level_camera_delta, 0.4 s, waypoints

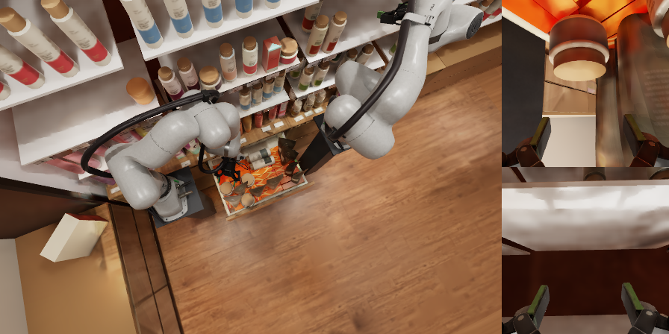R 549 727 838, -33 53 78, -92 1 -39, 91. L -153 1336 235, -17 63 -76, 97 -2 -23, 90. Camera 1120, 0 97 25, 100 1 0

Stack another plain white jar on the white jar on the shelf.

R500500500 L496523502502498502501
